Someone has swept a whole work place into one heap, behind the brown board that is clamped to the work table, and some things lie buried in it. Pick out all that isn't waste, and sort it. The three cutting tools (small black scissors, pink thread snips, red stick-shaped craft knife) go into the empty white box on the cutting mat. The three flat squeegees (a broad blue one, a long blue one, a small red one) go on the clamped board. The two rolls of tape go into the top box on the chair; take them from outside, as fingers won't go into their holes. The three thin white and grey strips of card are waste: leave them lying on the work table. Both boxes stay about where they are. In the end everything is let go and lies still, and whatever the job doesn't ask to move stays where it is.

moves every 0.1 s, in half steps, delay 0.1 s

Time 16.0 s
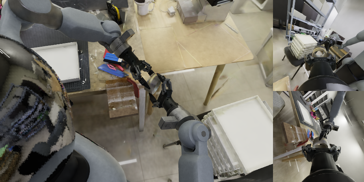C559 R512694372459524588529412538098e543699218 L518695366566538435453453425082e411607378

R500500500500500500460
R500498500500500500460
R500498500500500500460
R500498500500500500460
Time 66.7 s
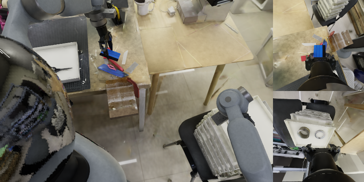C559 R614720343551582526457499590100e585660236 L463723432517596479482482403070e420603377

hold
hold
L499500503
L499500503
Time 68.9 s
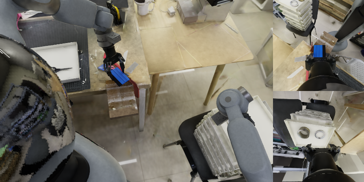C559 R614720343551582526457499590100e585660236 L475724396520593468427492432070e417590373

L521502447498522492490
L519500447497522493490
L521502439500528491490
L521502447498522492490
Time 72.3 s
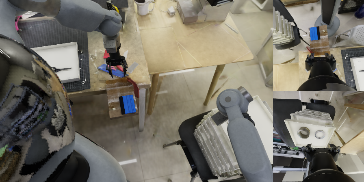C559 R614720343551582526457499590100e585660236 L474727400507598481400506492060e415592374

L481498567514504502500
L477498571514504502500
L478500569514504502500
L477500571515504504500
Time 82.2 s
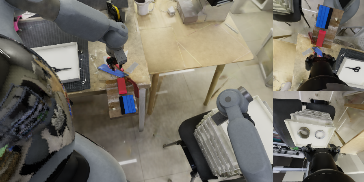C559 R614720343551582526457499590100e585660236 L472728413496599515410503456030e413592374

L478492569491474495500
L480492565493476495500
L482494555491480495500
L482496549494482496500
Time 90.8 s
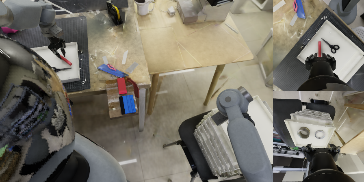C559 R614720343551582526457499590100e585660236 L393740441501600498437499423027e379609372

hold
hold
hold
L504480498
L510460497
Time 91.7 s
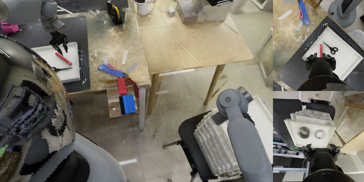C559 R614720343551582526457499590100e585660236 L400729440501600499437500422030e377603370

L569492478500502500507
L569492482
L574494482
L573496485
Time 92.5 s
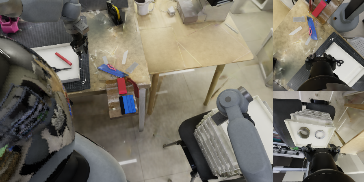C559 R614720343551582526457499590100e585660236 L430726434501600501437501423038e388597373

L572500483
L572500483
L568500485
L557500485502500499500
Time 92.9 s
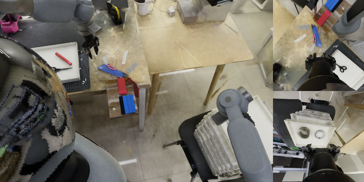C559 R614720343551582526457499590100e585660236 L443726432501600502437502422038e394597374

L548500488
L539500488
L530502492
L523502493
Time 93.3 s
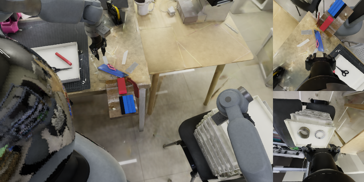C559 R614720343551582526457499590100e585660236 L452725430502600503437503422038e400596375

L520502495
L520500495
L516500497
L513502496
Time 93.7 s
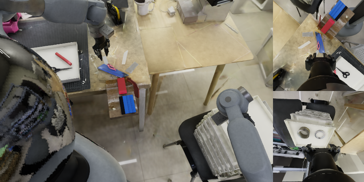C559 R614720343551582526457499590100e585660236 L455725429502600503437503422038e402596375

L513502496
L515502495
L512500497
L505502496
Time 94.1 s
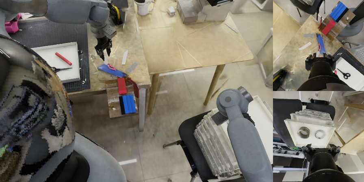C559 R614720343551582526457499590100e585660236 L458725429502600503437504422038e403596375

L500502496
L500502496
L500502496
L500502496
L500502496
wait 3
L510516493499500503500
L519530489495500504500
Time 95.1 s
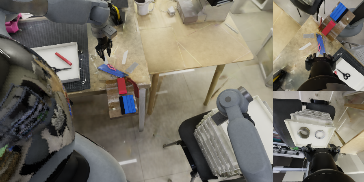C559 R614720343551582526457499590100e585660236 L459726428501600502437502422038e406598376

L523544487494502505500
L519548493496500506500
L512544497
L503538501
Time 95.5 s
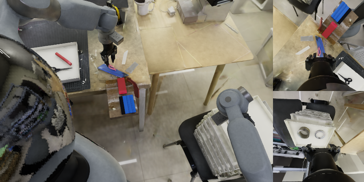C559 R614720343551582526457499590100e585660236 L463736424497600498437497423038e412603377

L499526507
L503518505
L503506507499500498462
L503500505499500498462
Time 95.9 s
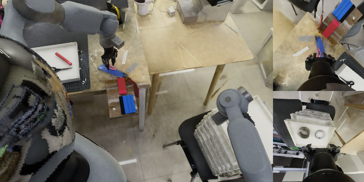C559 R614720343551582526457499590100e585660236 L462740424497600498437496423027e414606378

L503500505502500499474
L502500504502500499482
L502500504502500499482
L502500504502500499482
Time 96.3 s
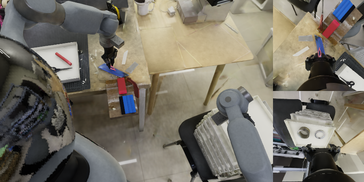C559 R614720343551582526457499590100e585660236 L463740425497600498437496422019e414606378

L502488504
L502478504
L497462504
L494454501
L494456501
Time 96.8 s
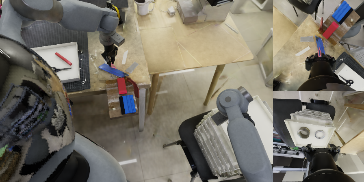C559 R614720343551582526457499590100e585660236 L464735425498600499437498423019e413603377

L496462500
L493478499
L494492501
L491500500
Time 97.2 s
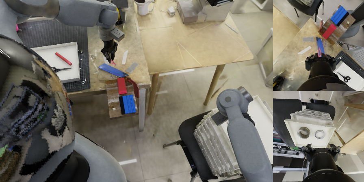C559 R614720343551582526457499590100e585660236 L464729425498600499437498423019e411599377

L491500500
L491500500
L493500499
hold
hold
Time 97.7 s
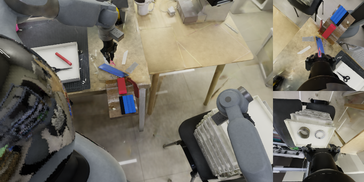C559 R614720343551582526457499590100e585660236 L463729425498600499437497422019e411599377

hold
L473498504
L449498509500498500490
L434500510500494500490
L435500509
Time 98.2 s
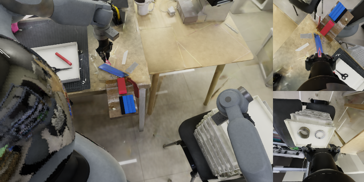C559 R614720343551582526457499590100e585660236 L454729426497600498439496421019e405599376

L436500511501496497490
L435498512503494496490
L432498511
L435500509502496499490
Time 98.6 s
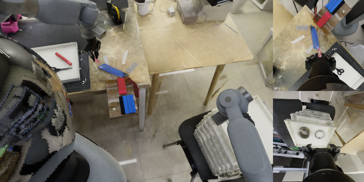C559 R614720343551582526457499590100e585660236 L441728428498600499441497419019e396598375

L465500506
L463500507501498497490
L447498510501498497490
L426500513502494499490
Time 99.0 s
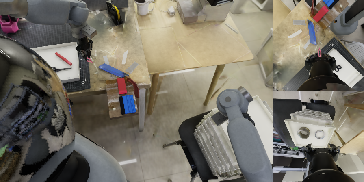C559 R614720343551582526457499590100e585660236 L428728429498600499443498418019e388597372

L462498509
L462498509502496499490
L448498512
L428500513501494497490
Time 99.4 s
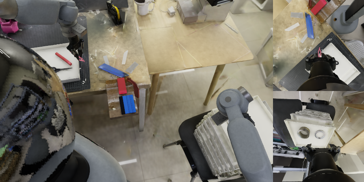C559 R614720343551582526457499590100e585660236 L417728431498600499445498417019e381598370

L458498509
L458496509
L445496511502498499490
L426500512502494499490
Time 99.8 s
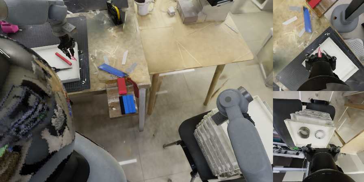C559 R614720343551582526457499590100e585660236 L406728433499600500447499415019e375598368

L457500508
L458498509502496499490
L444498512502496499490
L424500513500494500490e476504487
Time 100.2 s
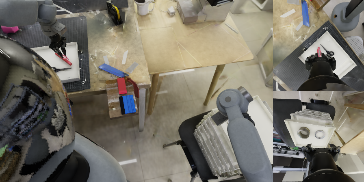C559 R614720343551582526457499590100e585660236 L397728434500600500449500414019e370600365

L430512512502494499490
L435522514502494499490
L447524510502494499490
L461534512
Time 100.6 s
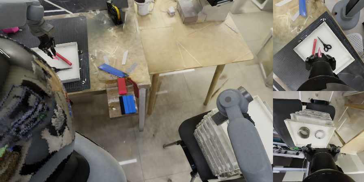C559 R614720343551582526457499590100e585660236 L382732435500600500453500412019e366603364

L473548509
L485542505
L499524507
L507510510502498499514
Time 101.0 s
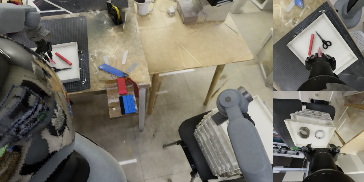C559 R614720343551582526457499590100e585660236 L377739436500600500453500412019e367606365

L505504506502498499514
L505498506502500499512
L506498504
L506498504
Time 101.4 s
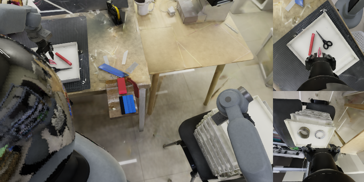C559 R614720343551582526457499590100e585660236 L378740436500600501454501411032e368607366

L504500505
L503500505
L508478503
L515456499
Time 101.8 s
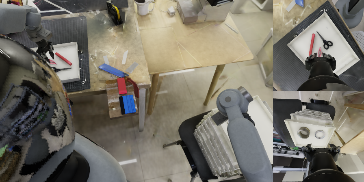C559 R614720343551582526457499590100e585660236 L378738437500600501454501411032e367606365

L539446492
L560450482
L574468479497502499527
L574484482498502501527
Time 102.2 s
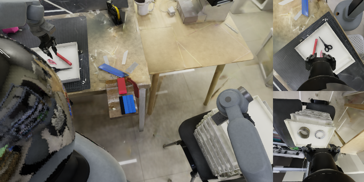C559 R614720343551582526457499590100e585660236 L387729436501600502455502411036e366601364

L573494480498500501519
L575494481497502499505
L574496484
L572500483
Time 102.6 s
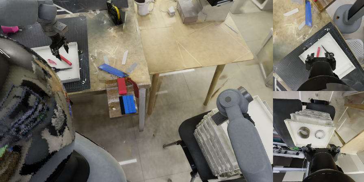C559 R614720343551582526457499590100e585660236 L402727433500600501454501411059e371598365

L543502488
L545502487
L558502487
L577498485
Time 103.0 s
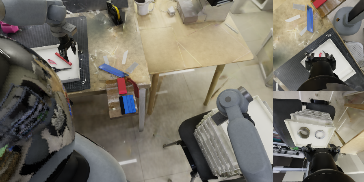C559 R614720343551582526457499590100e585660236 L413727431500600501454501411059e375597368

L544500490
L543502488e531492509
L558502487e542490513
L573500485
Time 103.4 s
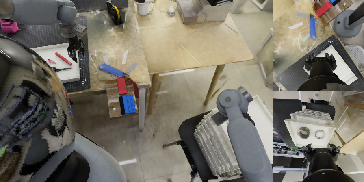C559 R614720343551582526457499590100e585660236 L426726428501600501454501411059e383595370

L541502489
L544502490
L556502488501498502500
L575498486
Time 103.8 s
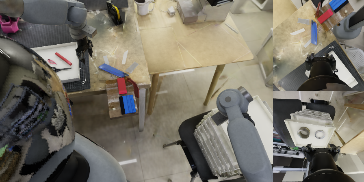C559 R614720343551582526457499590100e585660236 L437727426500600501455501411059e389594372

L546500489
L540502492
L547502491
L556498491
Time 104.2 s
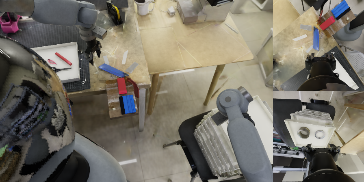C559 R614720343551582526457499590100e585660236 L446726424500600501454501411059e395594373

L541500493
L527502496
L522502496
L521500497
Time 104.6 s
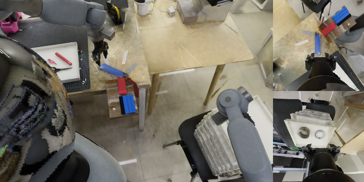C559 R614720343551582526457499590100e585660236 L454726423500600501454501411059e401595374

L521500497
L517500498
L514502497
L514502497
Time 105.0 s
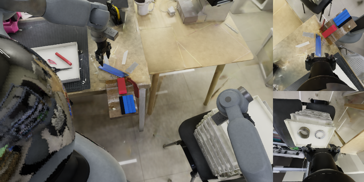C559 R614720343551582526457499590100e585660236 L458726423500600501454501411059e403595375

L514502497
L514500497
L508500498
hold
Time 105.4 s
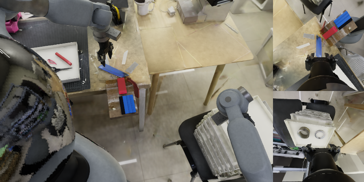C559 R614720343551582526457499590100e585660236 L460726422500600501454501411059e405595375

hold
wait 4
L509516496498502501500
L520534490
L523550489500504500500
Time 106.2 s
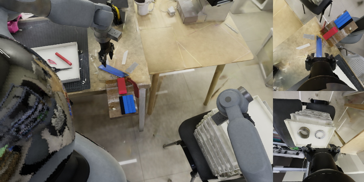C559 R614720343551582526457499590100e585660236 L461728422499600501454500411059e407597376

L522556494
L513550496
L506542499
L503528505
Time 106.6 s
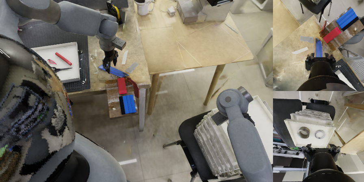C559 R614720343551582526457499590100e585660236 L465740420499600501452500412059e412603377

L502518504
L504506505500502500460
L504502503500502500460
L500500500500500500460
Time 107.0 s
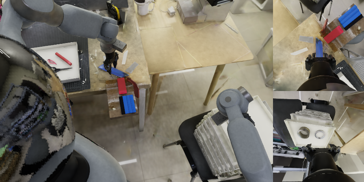C559 R614720343551582526457499590100e585660236 L465742420499600501452500412040e413605378

L497500499500500500461
L497500499500500500461
L498500501500500500461
L498486501
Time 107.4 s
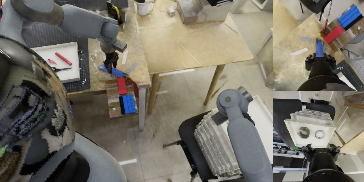C559 R614720343551582526457499590100e585660236 L465742420499600501452500412040e413604378

L498472501
L499450503
L498438501
L498440501
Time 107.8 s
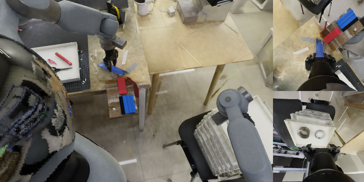C559 R614720343551582526457499590100e585660236 L466735420500600500452500412040e411601377

L498450501
L495474498
L496492500
L495500498
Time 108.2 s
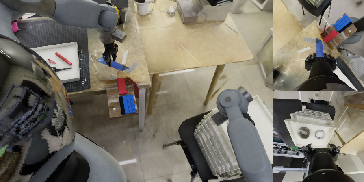C559 R614720343551582526457499590100e585660236 L466727420500600501452501412040e409596376

L496500500
L496500500
L496500500
hold
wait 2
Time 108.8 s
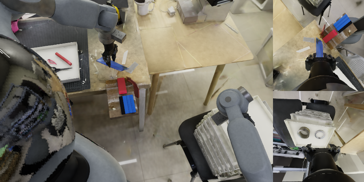C559 R614720343551582526457499590100e585660236 L465727420499600501452500412040e409596375

hold
L500500487500508500490
L501500470500516500490
L505500451500526500490
L507498441499534498490
L507500432499536498490
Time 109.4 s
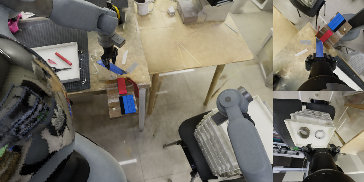C559 R614720343551582526457499590100e585660236 L465727413499600501440500420040e407593375

L507500432500536500490
L507500428499536498490
L508500429499536498490
L507500428499536498490
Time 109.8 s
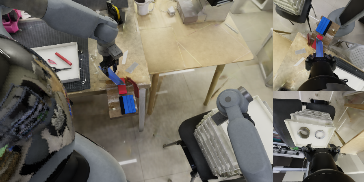C559 R614720343551582526457499590100e585660236 L466726400499600501421500438040e406588373

L508500429499536498490
L508502429498538501490
L507504432498538501490
L508512438499536498490
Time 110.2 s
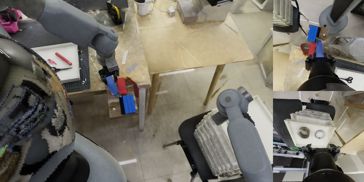C559 R614720343551582526457499590100e585660236 L466727385499600501406500465040e406585371

L505522442499532498490
L504532454499524498490
L502538468498516501490
L500532482498508501490
